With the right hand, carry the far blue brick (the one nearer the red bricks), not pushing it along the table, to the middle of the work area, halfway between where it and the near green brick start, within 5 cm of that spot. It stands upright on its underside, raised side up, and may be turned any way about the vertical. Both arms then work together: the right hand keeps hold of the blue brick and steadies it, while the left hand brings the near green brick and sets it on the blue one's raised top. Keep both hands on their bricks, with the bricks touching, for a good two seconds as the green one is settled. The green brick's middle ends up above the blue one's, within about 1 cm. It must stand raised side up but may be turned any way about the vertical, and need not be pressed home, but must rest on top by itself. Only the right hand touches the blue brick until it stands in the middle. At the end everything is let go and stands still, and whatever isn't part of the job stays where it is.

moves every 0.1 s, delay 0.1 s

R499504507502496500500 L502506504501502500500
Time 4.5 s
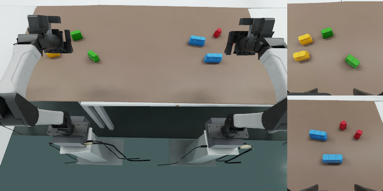C565 R609666388503569572600500496074 L404668391500570571600501499073

R498507513503493500500 L505512507501504500500
R496515524506485501500 L507519511502508500500
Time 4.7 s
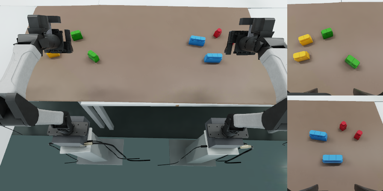C565 R608665389502567574600500498074 L404667392500568573600501499073

R495525531507479501500 L509529511500513500500
R494535537507475501500 L512535511499516499500
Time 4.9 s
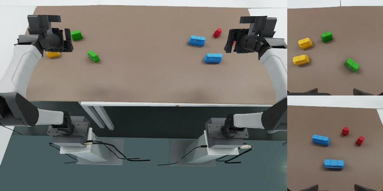C565 R609665393496562578600500505074 L405668394503566575600501495073

R490539539508472502500 L513535512500518499500
R488535540510471503500 L512537514500518499500
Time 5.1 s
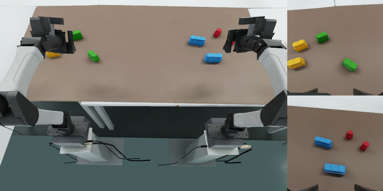C565 R609670399487561579599501515074 L407671395509565575599501487073

R487531540511470504500 L510538513500518499500
R487528540512470504500 L510537513500517499500
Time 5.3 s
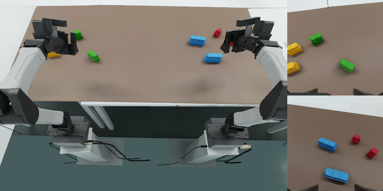C565 R608674405476556579596502528074 L408675397515564575598501480073

R486529538512470505500 L510536513501517499500
R487527537512470506500 L511536513501518499500
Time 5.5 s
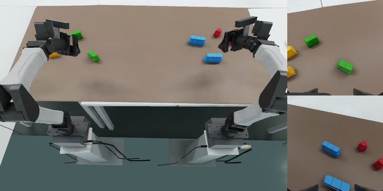C565 R607679411464552578592503540074 L410678399521563575596501472073

R487523538513470507500 L510536512501518498500
R488518539514470508493 L510537511500518498500
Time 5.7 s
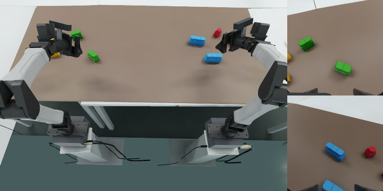C565 R606684417453548574586506551074 L411682402527562574594501465073

R489516539514470508493 L510537510500518498500
R489517536513470509500 L511537509501518498500
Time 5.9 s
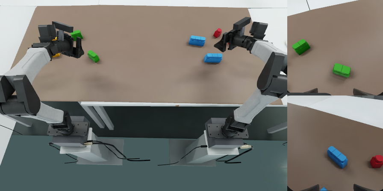C565 R605687424441541570578505562063 L413685404533560572591501458073

R489521534512471510500 L511538508501518498500
R489523528509473510500 L510536506500517497500
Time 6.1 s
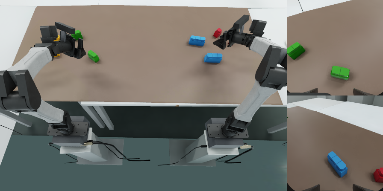C565 R604688431431534564569504572067 L414688406539559571587501451073

R490523522507475510500 L508533505500515498500
R491522514504479509500 L507530503500513498500
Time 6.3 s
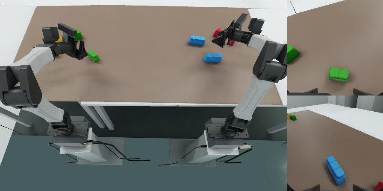C565 R603690437423527557560501580067 L415692408545558568584500445073

R493519503500485507500 L506524499499510498500
R494521498497489506500 L505524498498507498500
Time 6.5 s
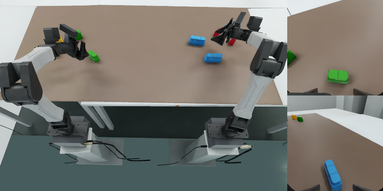C565 R602691440417523552553498585067 L416693409548556567581501441073

R495523498495492505500 L503524497497505498500
R496525500495493505500 L502525497497504499500
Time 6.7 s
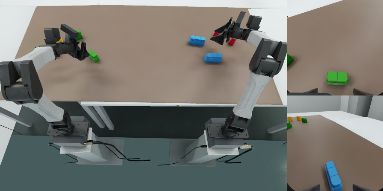C565 R602690441415521549549497587067 L417693410550555567579501439073

R497527500494495505500 L502526496496504499500
R496528498493495504500 L502525495496504499500
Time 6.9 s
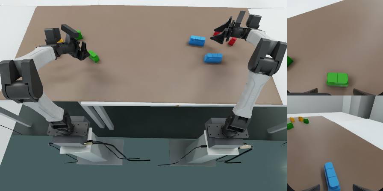C565 R602691443414520547547497588067 L417694411551555567579502438073

R497526499493495504500 L502525494495504499500
R497524500494495504500 L502525494495504498500
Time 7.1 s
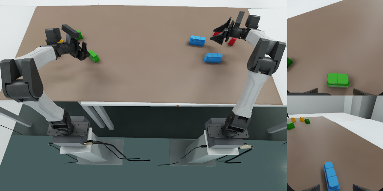C565 R602692444413519546546497589067 L418695411552555566578502438073

R496524499494496504500 L502525494495503498500
R496525495493497504500 L501522494496503499500
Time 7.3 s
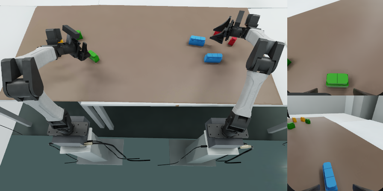C565 R602692445412518545545497589067 L418696411553555565577501437073

R496524493492498503500 L501520494496502499500
R497523493493498503500 L500519493496502499500
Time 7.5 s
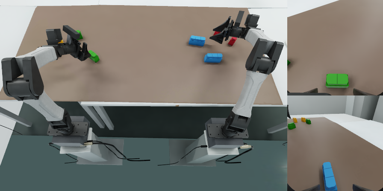C565 R602693445412518544544498590067 L418696411553554565577502436073

R497522494493498503500 L500520492495502499500
R497521494493498503500 L501520492495502499500
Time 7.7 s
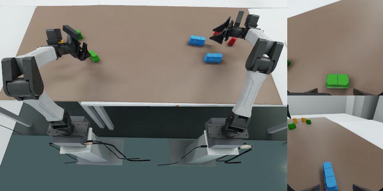C565 R602693445412518544544498590067 L418696412553554565577502436073

R497522494493498502500 L500520492495501499500
R498520494494499502500 L500519492495501499500
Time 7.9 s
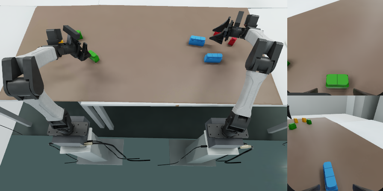C565 R602695445411518543544500590067 L418698411553555564576501436073

R498513495496499501500 L499513493496500499500
R499504497 L499506497
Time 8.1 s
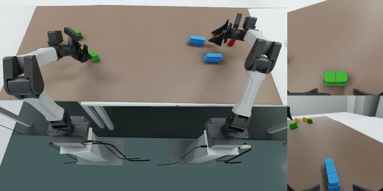C565 R601698444411519542543503590067 L418701410554557563576499435073

hold
hold
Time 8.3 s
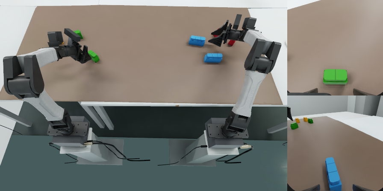C565 R601699443411519541543504590067 L418701410554557562576498435073

hold
hold
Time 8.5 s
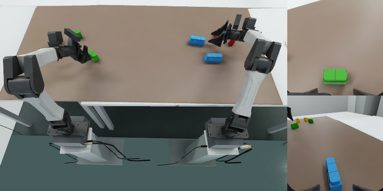C565 R601699443411518541543504590067 L418701410554556562576498435073

R495506499500499500500 L503506503
R490512497500497500500 L506512507
R486518498500496500500 L509517511
R482525500499495500500 L511519513
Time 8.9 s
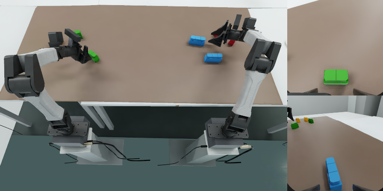C565 R601699443410518541542502591067 L418704411554557562576498435073

R480527502498495500500 L512517513
R481522504499496500500 L513513514
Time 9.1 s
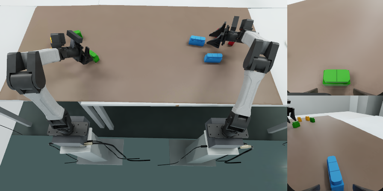C565 R597705443409519538539505592067 L420708412555557561575497434073

R486513506501497500500 L510509513
R492503507503498500500 L506504511
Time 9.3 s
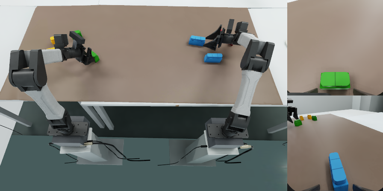C565 R594709443408519535537507593067 L421710413556557560575497434073

R495500508504499500500 L504503510
R494501508504499500500 L505502510
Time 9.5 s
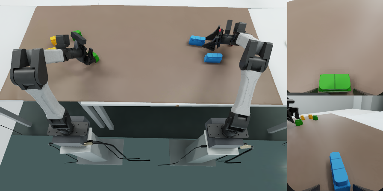C565 R594709443408519535537507593067 L422711414555557561575498434073

R493503508504498499500 L506504510
R491505508503498499500 L507504510
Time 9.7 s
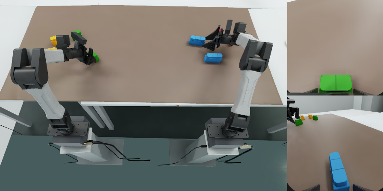C565 R594709444408518535536506593067 L422712414555557561575498434073

R491506507 L506504510
R491506505501498500500 L506502511
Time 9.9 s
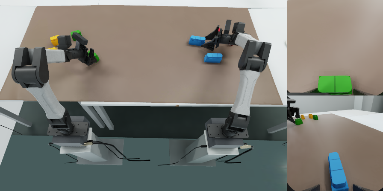C565 R592710444408518534535505593067 L423714415555557561575497434073

R493504505 L505500511
R495502505 L504497510
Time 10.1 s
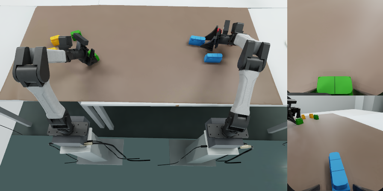C565 R592711445408518533535505594067 L423715415555557560575497434073

R497500503 L503495509
R497498503 L502494509
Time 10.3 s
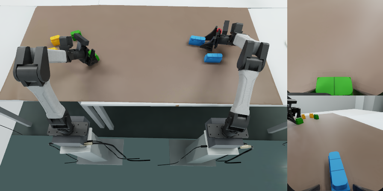C565 R591712445407518533535505594067 L424715415555557561575497434073

R497498503 L503494509
R497499503 L503494509
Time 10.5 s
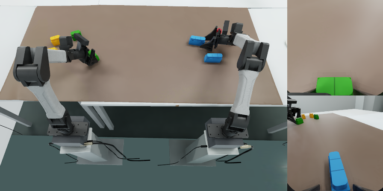C565 R591712445407518533535505594067 L424715415555557561576497435073

R498499503 L502494508
R498499503 L501494507
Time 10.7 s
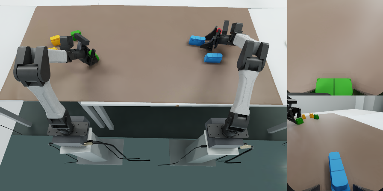C565 R591712445407518533534505594067 L424715416554558561576497435073

R499499503 L499495506
R500499502 L499498503
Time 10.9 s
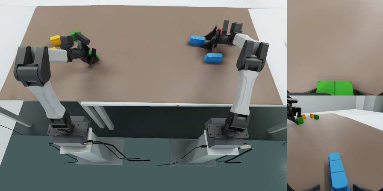C565 R591711445407518533534505594067 L424714417553557562577498436073

hold
hold
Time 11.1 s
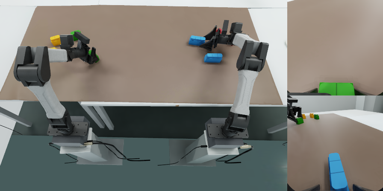C565 R591711445407518533534504594067 L424713418553557563577499436073

hold
hold
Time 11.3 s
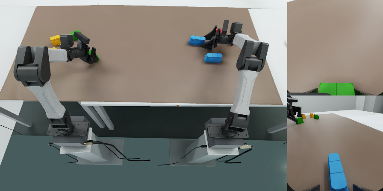C565 R591711446407518533534503594067 L424713418553557563577499436073

hold
R500501500499500500460
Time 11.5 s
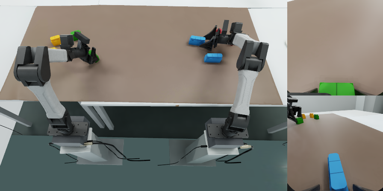C565 R591711446407518533534503594067 L424713418553557563577499436073

R500501500499500500460
R500501500499500500460
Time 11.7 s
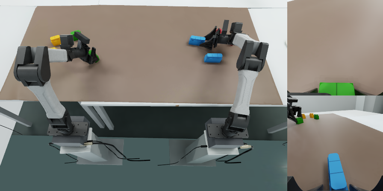C565 R591711446407518533534503594032 L424713418553557563577499436073

R500501498499500500469
R500501498499500500472
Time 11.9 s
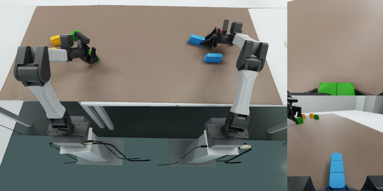C565 R591711446407518533534503594029 L424713418553557563577499436073

R500501498499500500472
R500501498499500500472
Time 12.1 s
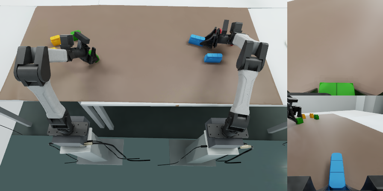C565 R591711446407518533534503594029 L424713418553557563577499436073

R500494498
R500488498
R499477498
R498467498
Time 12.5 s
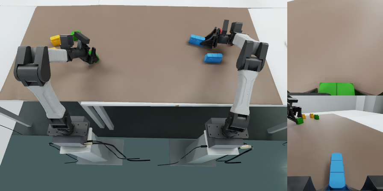C565 R591711446407518533534505594029 L424713418553557563577499436073

R491457498
R483447497
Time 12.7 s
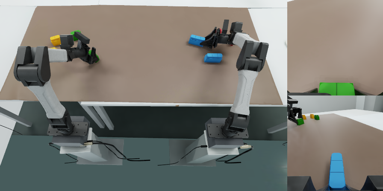C565 R590711445407518532534507594029 L424713418553557563577499436073

R471446495504501499490
R463449494505502499490
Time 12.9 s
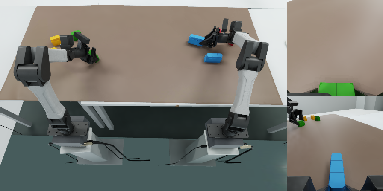C565 R586706443407518531533510594029 L424713418553557563577499436073

R460460496507503499490
R461469500508505499490
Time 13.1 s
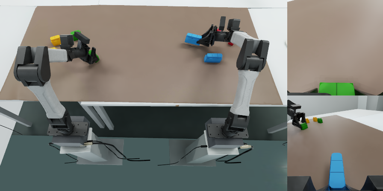C565 R578703441406518529532511594029 L424713418553557563577499436073

R464475501508506499490
R465474502508507499490
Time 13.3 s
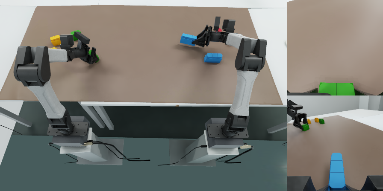C565 R571704439406519529532512594029 L424713418553557563577499436073

R465469504510507500490
R464465504511507500490
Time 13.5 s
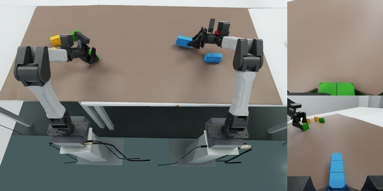C565 R565706438407520530533513593029 L424713418553557563577499436073

R464463503511507501490
R464464502511508501490
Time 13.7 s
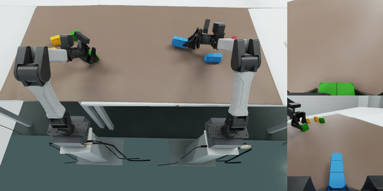C565 R558705437407520531534512593029 L424713418553557563577499436073

R464466501510508502490
R464467501510508502490
